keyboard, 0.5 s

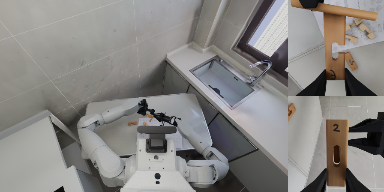R 69 1274 630, -94 0 33, 1 -100 2, 27. L -32 1249 638, 5 100 2, -35 4 -93, 27. Camera 1445, -2 83 55, 100 2 0

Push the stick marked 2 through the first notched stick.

R> s1 x27 L> d5 f7 w6 k3 e5 l4 x27
